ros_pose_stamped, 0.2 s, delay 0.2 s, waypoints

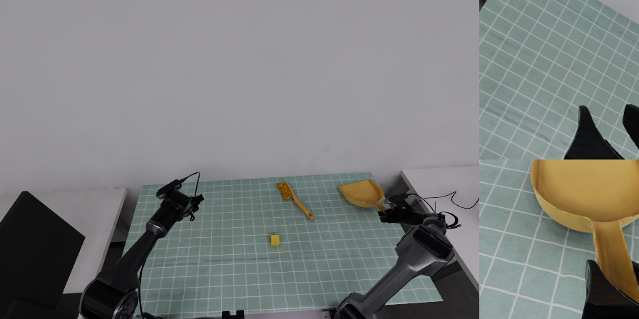R 375 -604 63, 61 12 -78, 21 -98 2, 28. L 341 219 229, 40 10 -91, 49 -87 12, 35. Camera -91 26 972, 67 -1 -74, -5 -100 -3
right_pose: {position: {x: 0.3751, y: -0.6041, z: 0.0631}, orientation: {x: -0.938, y: -0.104, z: -0.329, w: 0.027}}
right_gripper: {position: 0.0278}
left_pose: {position: {x: 0.3413, y: 0.2192, z: 0.2290}, orientation: {x: 0.943, y: 0.259, z: 0.210, w: 0.006}}
left_gripper: {position: 0.0352}

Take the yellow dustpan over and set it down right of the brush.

right_pose: {position: {x: 0.3758, y: -0.6025, z: 0.0494}, orientation: {x: -0.938, y: -0.097, z: -0.332, w: 0.031}}
right_gripper: {position: 0.0000}
left_pose: {position: {x: 0.3416, y: 0.2188, z: 0.2289}, orientation: {x: 0.942, y: 0.262, z: 0.210, w: 0.004}}
left_gripper: {position: 0.0354}
